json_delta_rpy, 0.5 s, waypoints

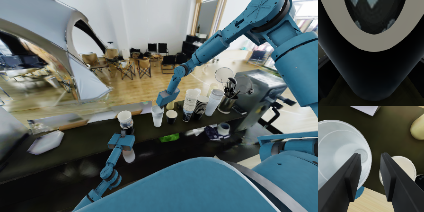R 555 -275 173, 32 11 -94, 25 -97 -3, 23. L 572 -7 24, 86 -49 -17, -49 -87 0, 67. Base. Head -23 40. Camera 54 -24 645, 70 -31 -64, -40 -92 1

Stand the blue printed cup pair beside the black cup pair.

{"right": {"position": {"x": 1.9, "y": -0.2, "z": 33.8}, "rotation": {"roll": 0.1, "pitch": -0.4, "yaw": 0.0}, "grip": 0.33}, "left": {"position": {"x": 0.0, "y": -0.1, "z": 0.2}, "grip": 0.88}, "head": {"pan": 0.1, "tilt": -0.1}}
